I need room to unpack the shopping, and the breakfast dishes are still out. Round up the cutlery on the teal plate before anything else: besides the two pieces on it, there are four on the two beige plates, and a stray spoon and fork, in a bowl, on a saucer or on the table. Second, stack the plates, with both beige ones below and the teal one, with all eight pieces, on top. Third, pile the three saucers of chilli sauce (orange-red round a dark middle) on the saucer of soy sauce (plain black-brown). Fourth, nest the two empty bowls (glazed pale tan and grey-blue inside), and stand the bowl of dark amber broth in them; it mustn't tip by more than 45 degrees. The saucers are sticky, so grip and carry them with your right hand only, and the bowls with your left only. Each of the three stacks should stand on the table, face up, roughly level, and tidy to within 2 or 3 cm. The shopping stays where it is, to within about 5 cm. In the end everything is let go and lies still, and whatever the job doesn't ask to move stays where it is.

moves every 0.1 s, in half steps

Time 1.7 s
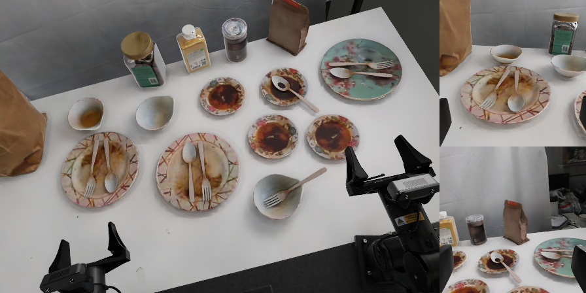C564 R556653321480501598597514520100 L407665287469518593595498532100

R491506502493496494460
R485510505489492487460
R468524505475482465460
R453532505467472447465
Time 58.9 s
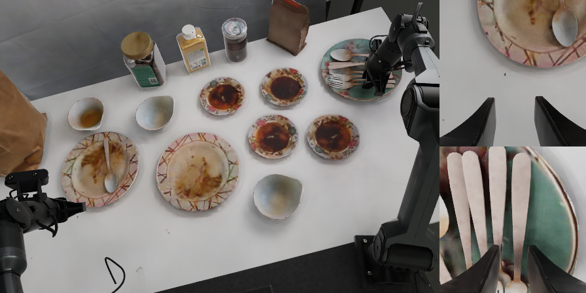C564 R581702395487599511486510402023 L385673305480592533598515515029

R496406466508500500500 L530544643476496472500
R492404428506502499500 L533550654475486474500
R487422398 L535554656477482476500
R486456404 L530556635479482483500
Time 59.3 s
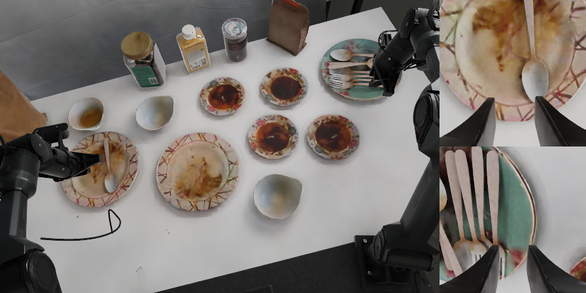C564 R580688384488598514485512402023 L390681331492597522598504519029

R489476427496500501500 L526558615482484488500
R495488462 L515552567483488492500
R496494481 L509546533485492494500
R498496489 L503530507488494497500
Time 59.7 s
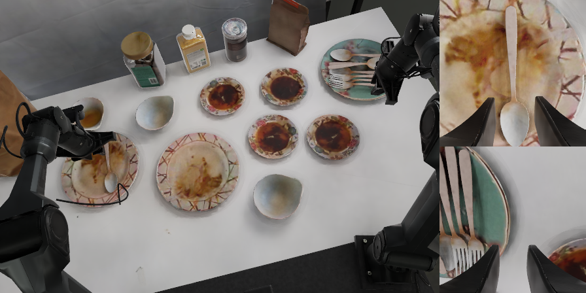C564 R579686378487598513485511402023 L393689343495599515597501524029

R497496493 L500516500492498498500
R497496493 L500506498
R497496493
R499496496 L501502496
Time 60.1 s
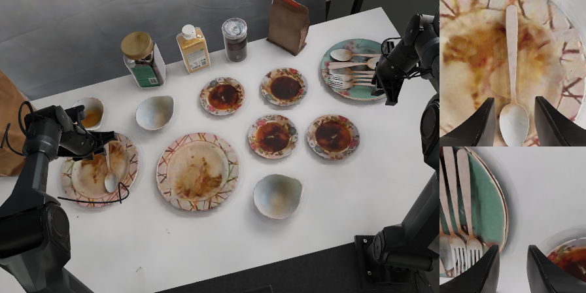C564 R579686377487598513485511402023 L393691344495599513597502525029

L501504496
L501504496
hold
hold
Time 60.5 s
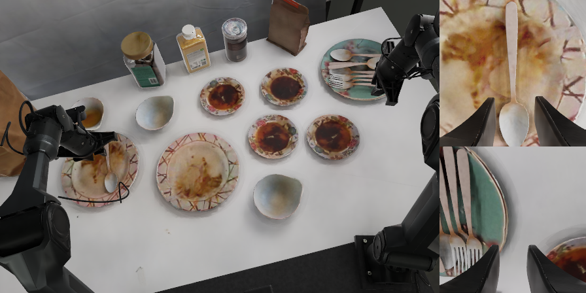C564 R579686377487598513485511402023 L393691343495599512597501525029

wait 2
L498510501
L497520503
L496544507
L495566511
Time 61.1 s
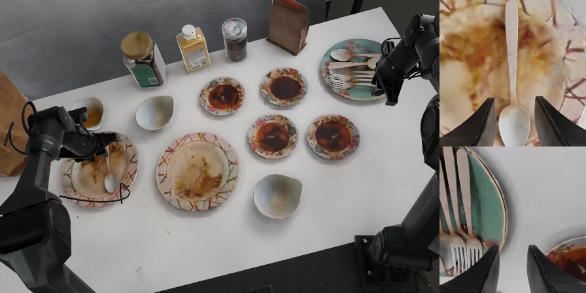C564 R579686377487598513485511402023 L393695344496599511597501525029

L495578513502498500500
L495578511
L496560509
L498544510
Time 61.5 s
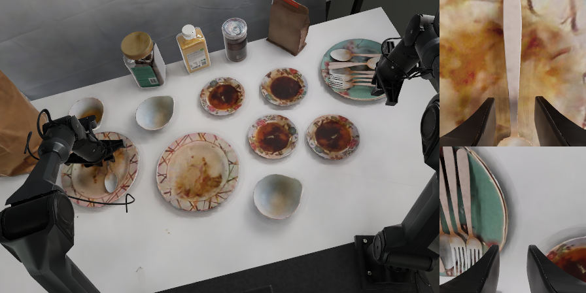C564 R579686377487598513485511402023 L392706345496599510597502526029

L499524506
L499512504
L500506502
L500504500
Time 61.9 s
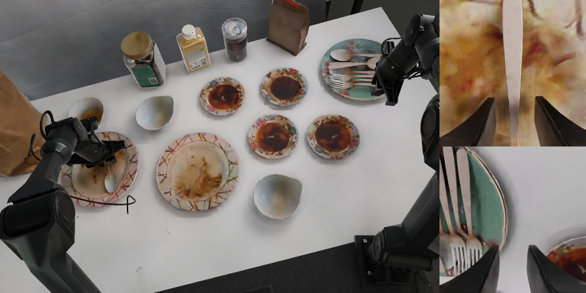C564 R579686377487598513485511402023 L392708345495599511597502526029

hold
hold
hold
hold
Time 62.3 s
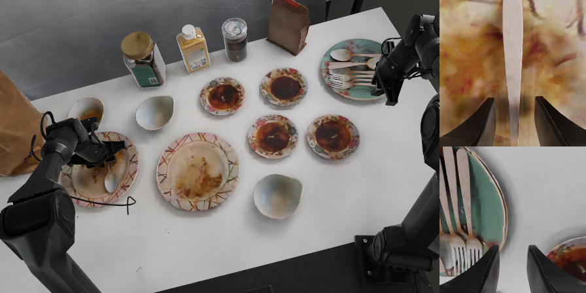C564 R579686377487598513485511402023 L392709345495599511597502526029

hold
hold
hold
L500498500500500500471
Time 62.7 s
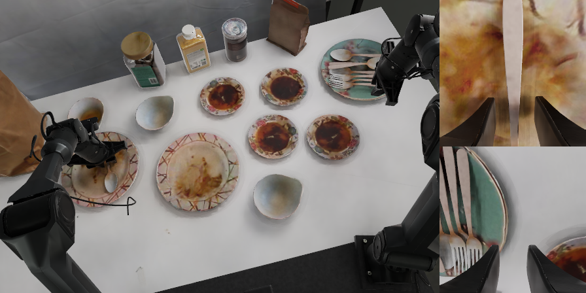C564 R579686377487598513485511402023 L392709345495599511597502526022

L500498500500500500471
L500500500500500500485
L500500500500500500493
L500500500500500500493
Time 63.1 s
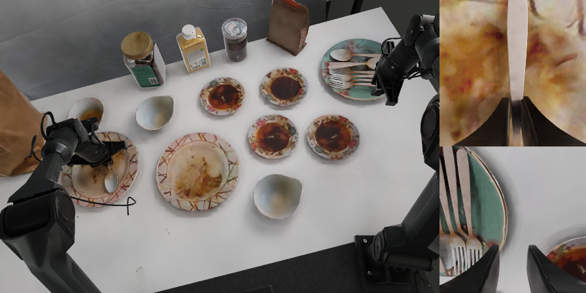C564 R579686377487598513485511402023 L392709345495599511597502526008

L500498500500500500493
L500486500
L500474500
L521452497504502501493
L542430498508506502493
L590432493508512502493
L629448484504518501493
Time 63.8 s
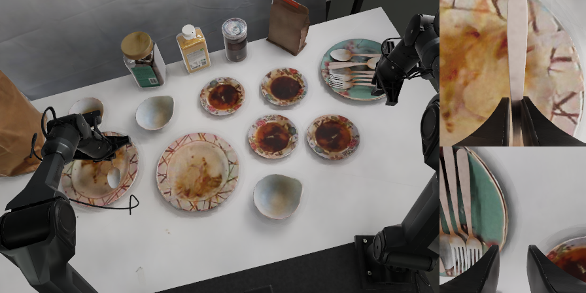C564 R579686377487598513485511402023 L401699346495599516598501522008

L660472476500522500493
L673484473498524500493
L677492474500524500493
L676496476500524498493
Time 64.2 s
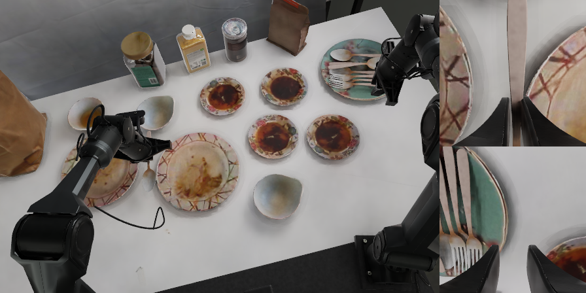C564 R579686377487598513485511402023 L430697342497599516600501507008

L668506478502522499493
L660514483502522499493
L620538487498516501493
L586558492491512504493
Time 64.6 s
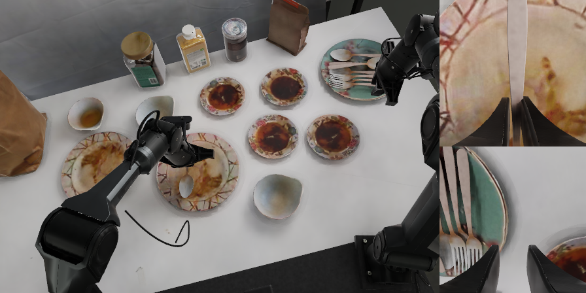C564 R579686377487598513485511402023 L455701338499599515600501495008

L543556500493506504493
L517546506
L506524510
L502510509
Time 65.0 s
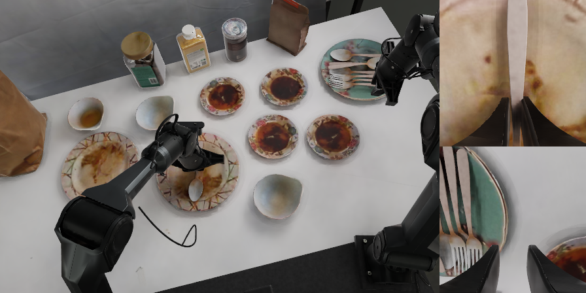C564 R579686377487598513485511402023 L459708338498599512600503494008

L501504504
hold
hold
hold
R487500495500496500507 L500500502500500500516
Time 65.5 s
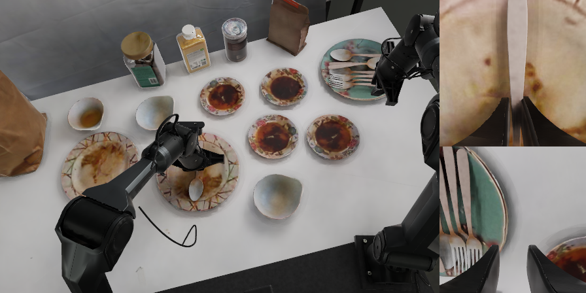C564 R579686377487598513485511402024 L459708338498599512600503494009

R476500490498492500507 L500500502500500500516
R440500477497480497500 L500486500500500500512
R407498468497468497500 L500472500
R369498454495452495500 L480444487502496499500
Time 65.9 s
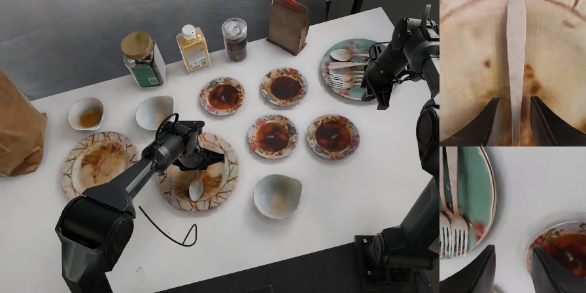C564 R569685373486599510496509401029 L459707338498599513600503494022

R350498448496440491500 L461418474507494497500
R339498441496430489500 L417408450509484498500
R338498439499426487500 L383416429507476497500
R340498437501424486500 L358430415506466499500
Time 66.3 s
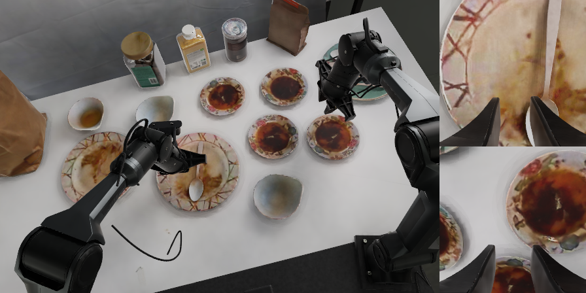C564 R541684365488599505534509406029 L447693331498598519600501503022

R340498437503422486500 L353438411508462500500
R341498435505422487500 L353444409513456499500
R342496438507422487500 L353448411516452500500
R341498442509424488500 L353450411520446503500
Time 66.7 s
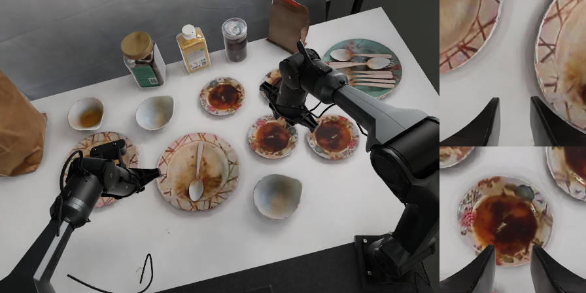C564 R513683354491599505571510430029 L422683316493597524596500528022

R341504442509426488500 L352452415524442504500
R339508441511430490500 L354452416525436506500
R339508441512434493500 L354452416525432508500
R341508442515440495500 L370458424520438509500
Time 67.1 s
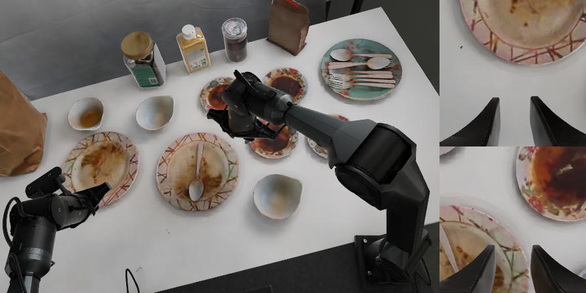C564 R486683344491599508592512464029 L397675302479593532580497560022

R341510442517444498500 L385464431518442510500
R360518450515454499500 L419474450513458507500
R377524456511462498500 L445482464509472506500
R422532473507476496500 L470488480505484503500
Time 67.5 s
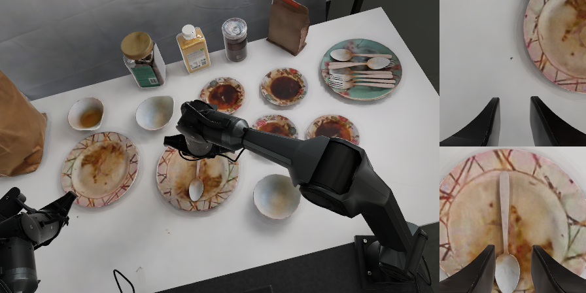C564 R462685335486598512598515489029 L384671294468590531564496577022

R458536488504486493500 L486494490503492503500
R484528496502492492500 L493496496
R496518501501496494500 L495496497
R498508500 L497496497
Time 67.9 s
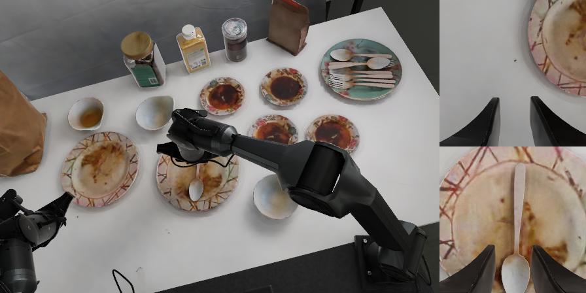C564 R459689334487598512599514493029 L383671294467589531563496578022

R498506500 L497496497
R498506500 L497496497
R500506498
R500506498
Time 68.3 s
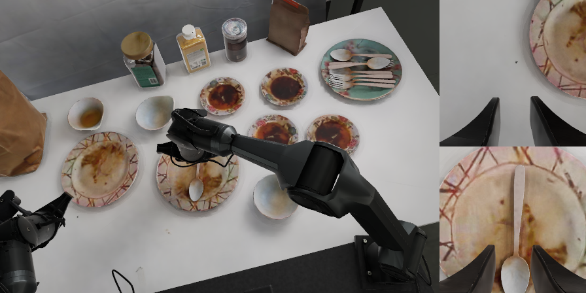C564 R459689334488598513599513493029 L382670293467589532562495578022

R500504498
hold
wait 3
R500510502
R499520504499502498500
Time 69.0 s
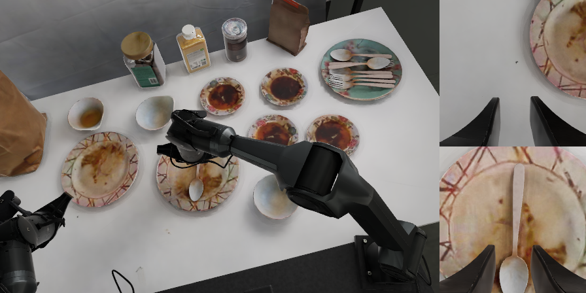C564 R459690334489599513599512494029 L382670293467589532562495578022

R497546505497502495500
R499568506497504495500
R496576507
R491574510
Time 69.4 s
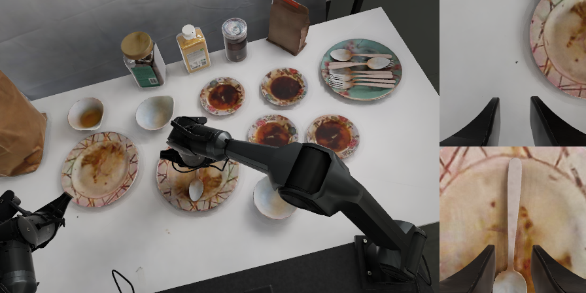C564 R459699334492599511599508494029 L382670293467589532562495578022

R492560508
R494546507
R499526506
R501514504
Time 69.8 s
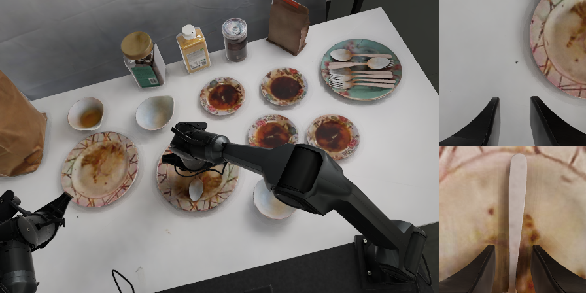C564 R458706335492599511599509494029 L382670293467589532562495578022

R501508502
R501506502
R503506503
R501506502
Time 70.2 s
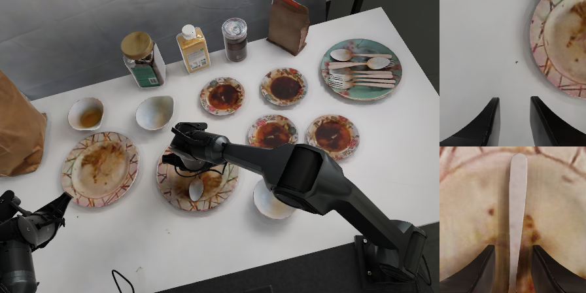C564 R458706335492599511599509494029 L382670293467589532562495578022

R501504502
hold
hold
hold
